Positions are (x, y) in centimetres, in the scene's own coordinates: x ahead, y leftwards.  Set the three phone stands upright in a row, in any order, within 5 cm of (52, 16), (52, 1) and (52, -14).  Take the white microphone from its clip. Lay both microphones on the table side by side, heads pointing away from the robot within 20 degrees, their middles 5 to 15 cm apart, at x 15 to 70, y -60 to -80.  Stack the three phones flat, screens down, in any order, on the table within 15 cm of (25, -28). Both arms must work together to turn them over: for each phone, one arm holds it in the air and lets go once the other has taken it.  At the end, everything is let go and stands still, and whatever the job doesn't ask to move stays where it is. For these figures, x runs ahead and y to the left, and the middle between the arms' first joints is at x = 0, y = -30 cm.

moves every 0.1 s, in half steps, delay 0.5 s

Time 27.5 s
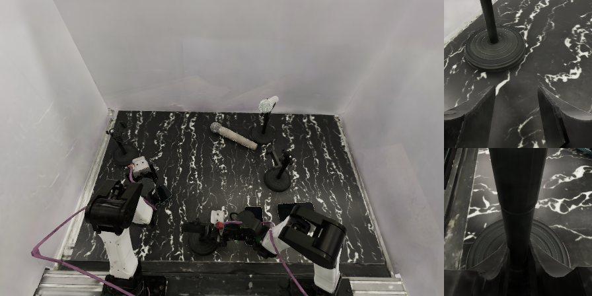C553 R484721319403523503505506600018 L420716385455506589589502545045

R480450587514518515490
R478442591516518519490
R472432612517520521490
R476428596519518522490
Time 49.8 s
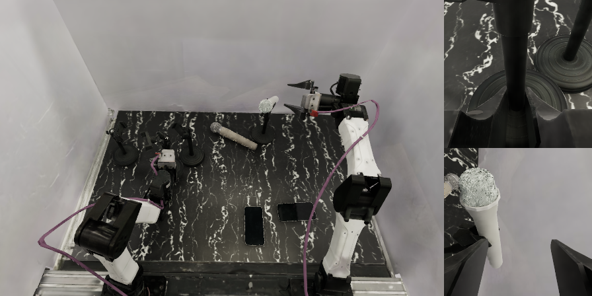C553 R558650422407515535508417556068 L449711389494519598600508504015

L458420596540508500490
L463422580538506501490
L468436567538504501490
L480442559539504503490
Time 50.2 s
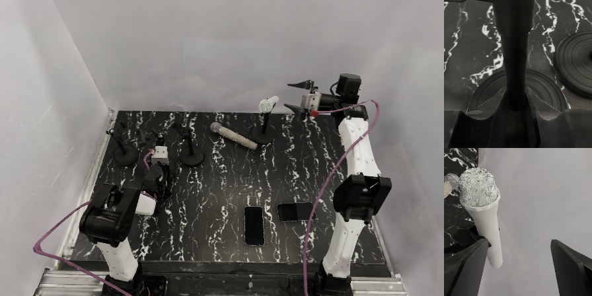C553 R558650422407515535508417556068 L442717395495523597600507503015

L485448561541506502490
L482452555539504503490
L482454540533502504490
L486462527527502505490
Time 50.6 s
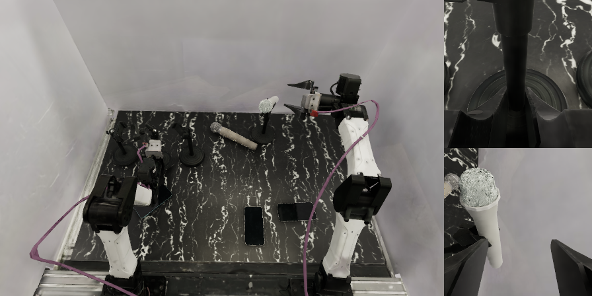C553 R558650422407515535508417556068 L435721403496524597600505503015

L489468519522502505490
L490474516521500506490
L492480515520500504490
L491484513518500505490
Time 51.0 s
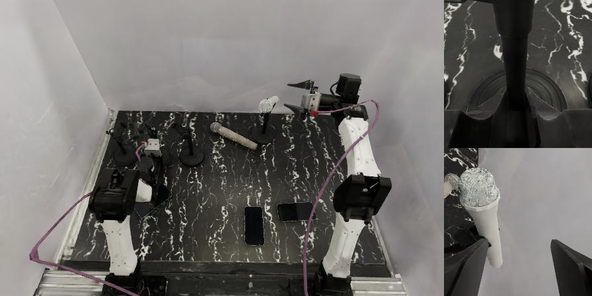C553 R558650422407515535508417556068 L434723409498517599600504501015

L492490511513500505490
L491494509512500505490
L492496506509500505490
L492496506509500505490
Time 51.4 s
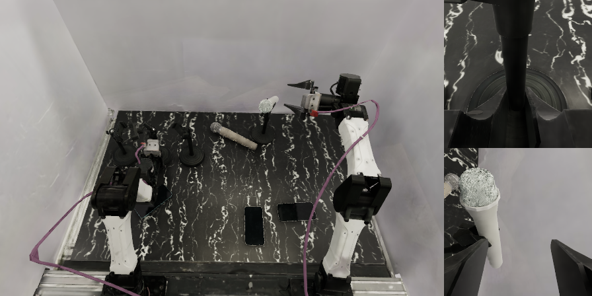C553 R558650422407515535508417556068 L433723411499512599600505501015

L491496504506500504490
L491496504
L491496504
L493494503
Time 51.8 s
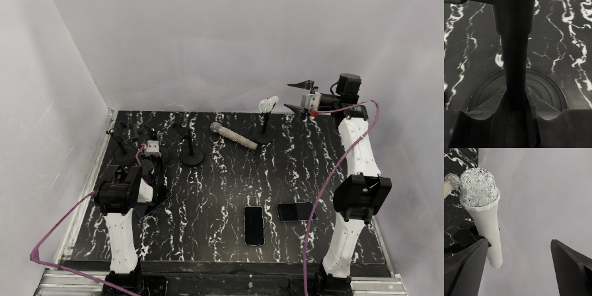C553 R558650422407515535508417556068 L433724412499509600600505501015

L493494503
L493494503
L493494503
L494494501
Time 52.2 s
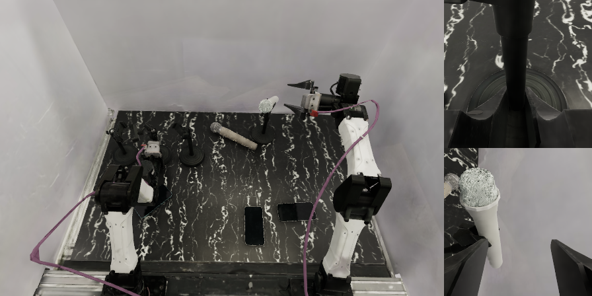C553 R558650422407515535508417556068 L433724412499507600600506501015

L494494501
L496494500
L496494500
L496494500
L496496500
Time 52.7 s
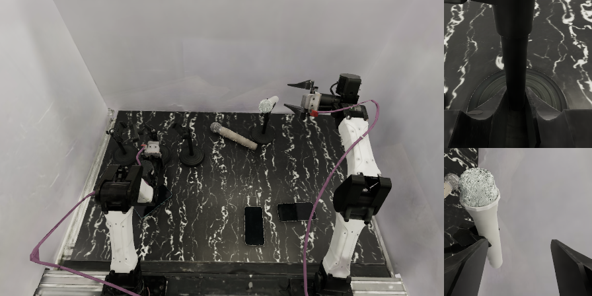C553 R558650422407515535508417556068 L433724412499507600600506500015

L496496500
L498494501
L501496502
L503496501
L503496501
L503496501
R498510501 L503496501502500499532
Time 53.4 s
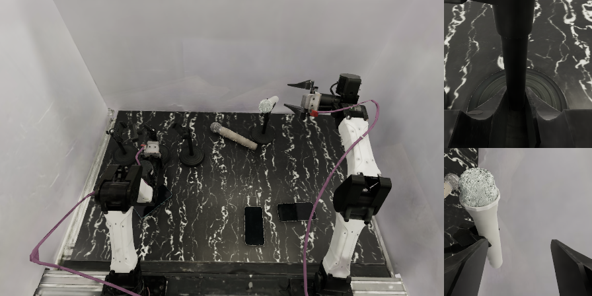C553 R558650422407515535508417556068 L432724412499507600600507501015

R500522500 L503496501502500499532
R501552502 L502494486500500500529
R500580500 L503502470
R499562498 L503506470493500499500
R500546500 L503502443491500500500
R500528500511502499500 L504488425491500500500
R499520498509502500500 L504482431494500501500
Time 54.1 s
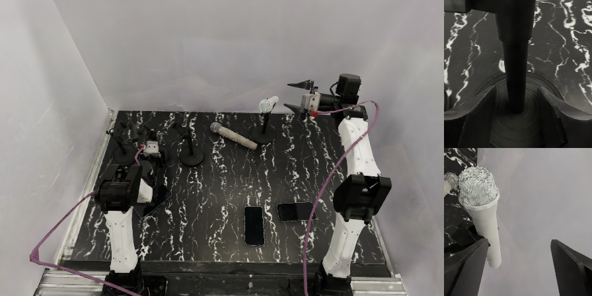C553 R558652422407515535508417555068 L432722413499504600600507501045

R500512496 L519472433497502499500
R499496498 L532472433499504498500
R500490496 L540482427495506498500
R499494494 L563474447500508496500
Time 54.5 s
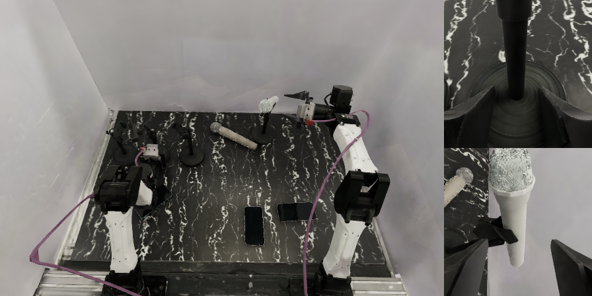C553 R558664422407515534508419558068 L432724408499507600600507501046

R499498494 L584468471505512496500
R499498494 L595472480505514493500
L571486481502510495500
R499504498 L565484486502508495500
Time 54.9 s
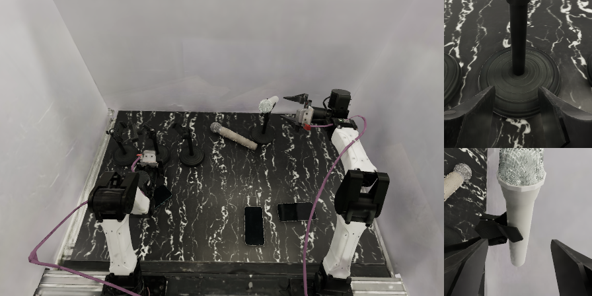C553 R558666423407514535508417555068 L432721398498508600600507501046

R500504500 L566480490504506494500
R500504500 L584474495505508493500
L578472495505510493500
L575466504507510492500
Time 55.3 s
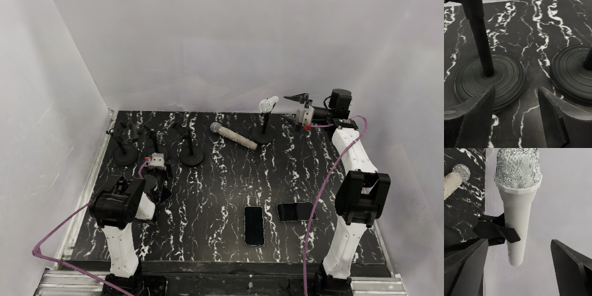C553 R558665422408514536508416554068 L444716395505504600600506494046

L572466507509508491500
L587462509510510493500
L578470504508508494500
L579482506505508496522
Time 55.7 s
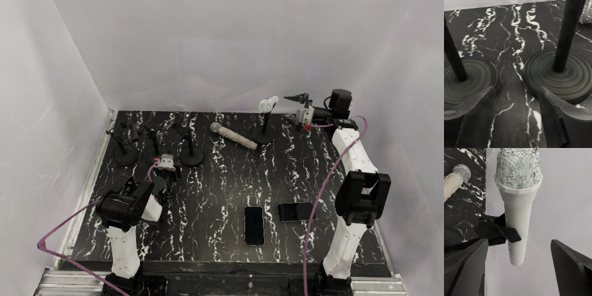C553 R558665422408514536509417555068 L455714394510501599599505490046

L574490511502506495522
L585492514504508494516
L575504508499508498500
L575512512499508498500
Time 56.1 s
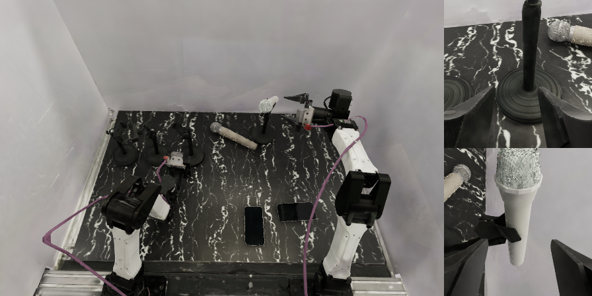C553 R558665422408514536509417555068 L466708396515494599599502485046

L574510520499506498500
L586506530503506496500
L574512520499506498500
L573516522500506500500
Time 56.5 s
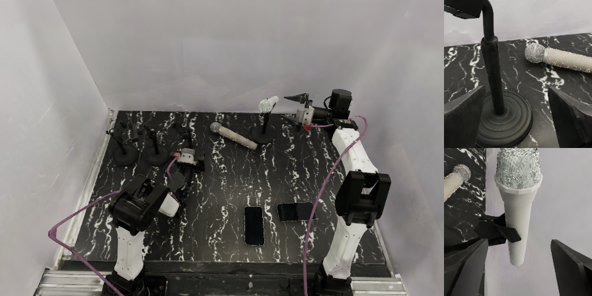C553 R558665422408514536509417555068 L477702398519486597598500481067

L571518528500506500500
L582516540502506499500
L569520528
L576522523499508503500
